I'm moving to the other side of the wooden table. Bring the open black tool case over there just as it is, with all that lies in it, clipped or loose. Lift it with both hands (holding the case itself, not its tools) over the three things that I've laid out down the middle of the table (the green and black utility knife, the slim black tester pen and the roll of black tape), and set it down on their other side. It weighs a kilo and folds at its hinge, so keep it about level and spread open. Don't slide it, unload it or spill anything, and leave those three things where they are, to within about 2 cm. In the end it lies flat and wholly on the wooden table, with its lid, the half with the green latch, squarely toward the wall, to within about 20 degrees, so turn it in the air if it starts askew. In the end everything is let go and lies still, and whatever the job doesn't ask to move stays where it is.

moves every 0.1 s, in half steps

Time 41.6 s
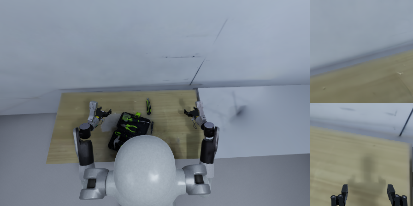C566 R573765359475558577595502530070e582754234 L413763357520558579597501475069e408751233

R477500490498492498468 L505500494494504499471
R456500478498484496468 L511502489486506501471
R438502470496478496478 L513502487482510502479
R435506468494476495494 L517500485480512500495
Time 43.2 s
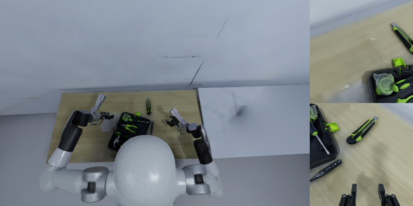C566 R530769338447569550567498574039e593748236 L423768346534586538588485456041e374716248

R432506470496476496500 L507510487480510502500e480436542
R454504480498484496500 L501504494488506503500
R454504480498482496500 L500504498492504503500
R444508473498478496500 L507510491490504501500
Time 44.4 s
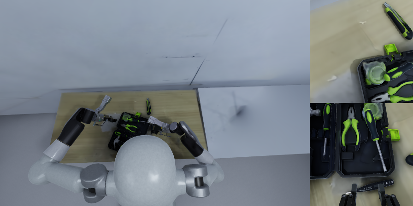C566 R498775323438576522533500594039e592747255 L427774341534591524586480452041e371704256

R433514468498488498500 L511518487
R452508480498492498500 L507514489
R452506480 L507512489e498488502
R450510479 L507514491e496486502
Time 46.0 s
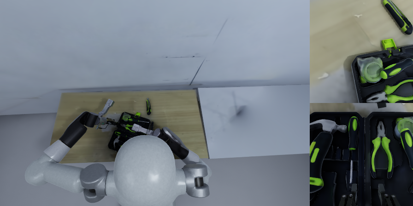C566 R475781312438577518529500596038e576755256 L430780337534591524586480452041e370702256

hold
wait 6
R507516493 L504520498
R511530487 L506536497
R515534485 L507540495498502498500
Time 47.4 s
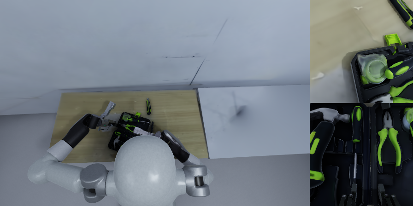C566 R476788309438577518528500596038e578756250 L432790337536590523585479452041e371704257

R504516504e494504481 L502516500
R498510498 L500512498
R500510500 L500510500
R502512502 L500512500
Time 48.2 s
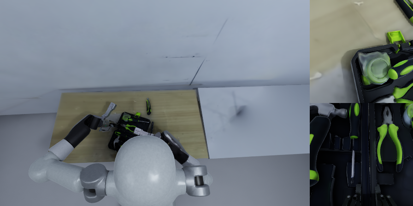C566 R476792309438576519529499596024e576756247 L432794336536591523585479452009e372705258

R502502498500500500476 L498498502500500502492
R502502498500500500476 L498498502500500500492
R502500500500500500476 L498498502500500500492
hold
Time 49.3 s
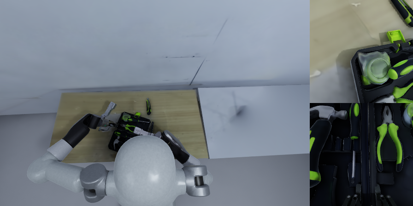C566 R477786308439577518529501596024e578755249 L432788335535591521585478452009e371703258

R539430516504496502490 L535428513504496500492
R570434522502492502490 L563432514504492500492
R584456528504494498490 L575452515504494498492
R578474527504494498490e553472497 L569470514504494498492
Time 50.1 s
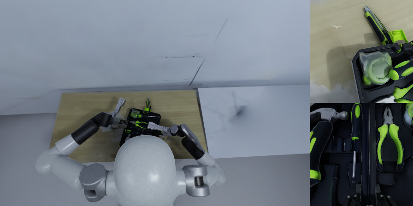C566 R501774314436576513520500598024e595746251 L454776337533591525589479460009e376707267

R577500519502494498490 L570496506502494500492
R555500515e545462496 L550496506
R555500515500498500490e546458498 L550496506502496500493
R567500518502494498490 L560496505500494498493
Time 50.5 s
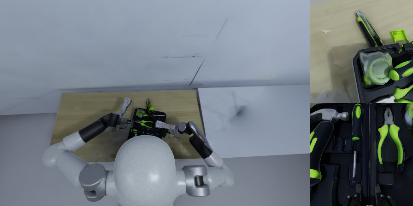C566 R513774316435576510516500599024e604738249 L465776338532591527591479464008e381710274

R578500521502494498490 L572496504500494498493
R555500515 L550496504
R555500515500498498490e536456499 L552496505502496500493
R565500518500496498490e542444502 L560498505502494500493
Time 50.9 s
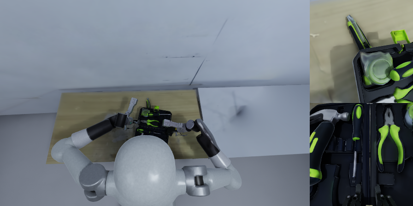C566 R523774318435575508513501599024e610732247 L474776338530591528592479467008e386714280

R580502521502494496490 L574498503500496498493
R557500517 L552496503
R555500517500498498490 L552498503500496500493
R564498520502496500490e528448504 L560498503500492500493
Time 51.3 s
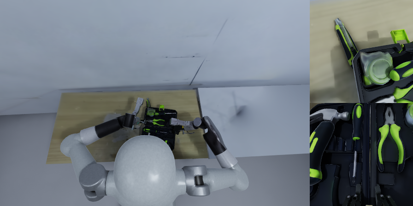C566 R536774321435576505508500600024e615724247 L487776339529591530593479471008e396718288

R578498523502494500490e532438507 L572498502502494500493
R559500517 L554496501
R557500517500496496490 L552498501500496498494
R565498518502494498490 L560498503500494500493e551494535
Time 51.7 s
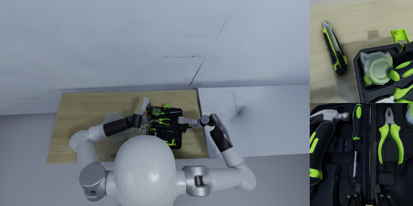C566 R549774323435576502503500600024e619716248 L499776339529591531594479475007e405720293

R576498521502494498490e515460511 L572498502500494500494e561492540
R553496519e513460511 L550494504
R555496519502498498490 L552496503500496500494
R564498520502496500490 L562500504500494500494
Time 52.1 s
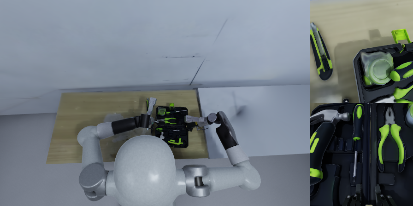C566 R561774326435576499500500600024e621710250 L510776340527591532595479479007e416720299

R576498523500494500490 L574500501500494500494
R547498518e503482516 L544498502e540484522
R542510520504498500490e503484516 L540510504502496500494e537484517
R559518519504496498490 L554520503502496500494
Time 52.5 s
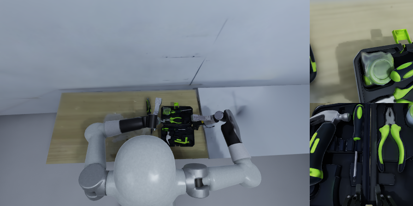C566 R571776328435576497496500600024e621709253 L520777340526591533596479482007e425719302

R555520517 L552522499502496500494
R535530515502498498490 L534532499
R525536514 L524540500
R519534510 L518540498498498500494
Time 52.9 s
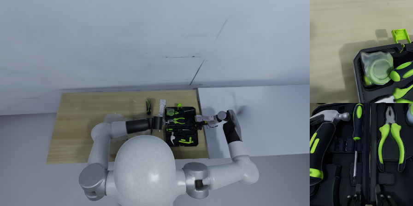C566 R579783329435576496494500600024e620710256 L527784341526590534596479484007e433721302

R511528509 L510534499e514500501
R503524508e499496516 L504530496e508498503
R499520508e499490516 L500526496
R503514506 L502518496
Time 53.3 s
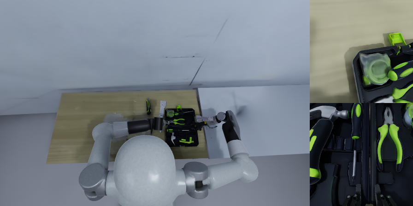C566 R579788330435576496494500600024e619711258 L528789341525591534597479485007e434721302

R502510504 L504514496
R500510504 L502514498
R500512504 L502516496500500502496
R500514504e499494514 L500516496
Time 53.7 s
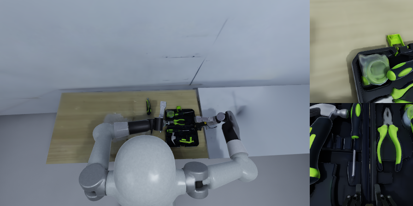C566 R580790330435576497495500600024e619711259 L528791341525591534597479485005e435722302

R498514504e499490514 L500518496
R500506504 L502512496
R500504504 L503510494
R498504502 L501510494
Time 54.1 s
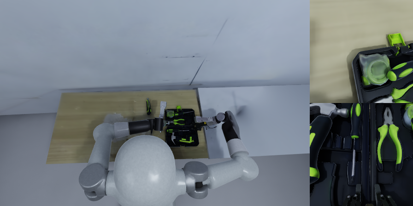C566 R580791330435576497494500600024e619710260 L528792341525590535597479485005e435722301

R498504502 L501510492
R498504502 L501510492
R498504502 L501510492
R498504502 L501510492
R498504502 L501510492
R498504502500498500514 L501510492498502500528
R498504502500498500512 L501510492498502500528
R498504502500500500510 L499508494498500500522
R496498502 L500502498500500500506
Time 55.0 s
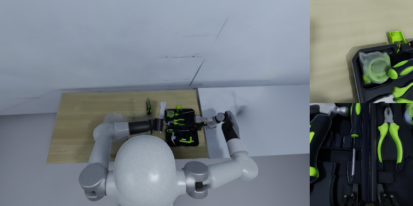C566 R580792330436576496494500600034e619710260 L528793340525591534597479484031e435723301

hold
hold
hold
R500480500 L500480500
R500460500 L500460500
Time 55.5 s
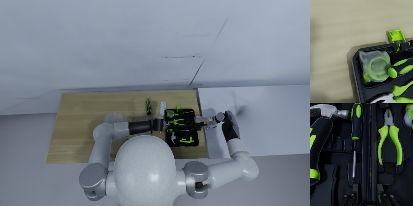C566 R579789330435576496494500600034e619709260 L528791340525591534597480484032e435722302

R504438502 L502436504
R504428502 L502426504
R504452504 L504450504
R502482504 L502480502
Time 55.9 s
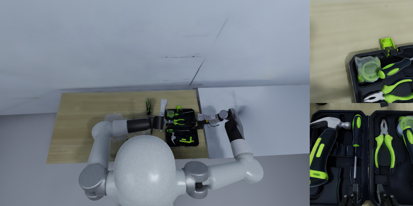C566 R580779330435576496494500600034e621705258 L528781341525591534597479484032e434719303

L500498500
hold
hold
hold
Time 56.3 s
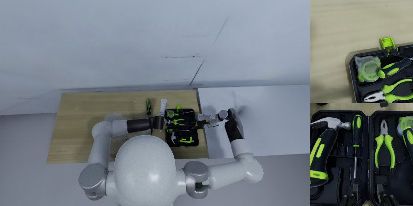C566 R580779330435576496494500600034e621704258 L528781340525591534597479484032e434719303

hold
hold
hold
hold
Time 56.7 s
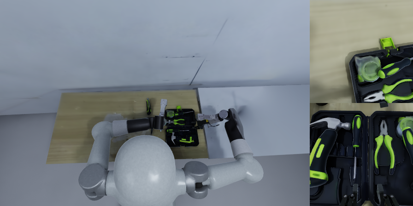C566 R580779330435576496494500600034e621704258 L528781340525591534597479484032e434718303

hold
hold
hold
hold
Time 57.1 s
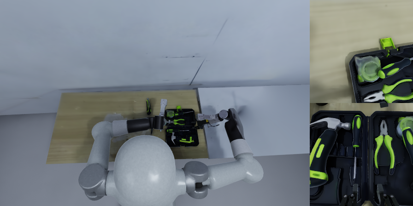C566 R580779331435576496494500600034e621704258 L528781340525591534597479484032e434718303

done
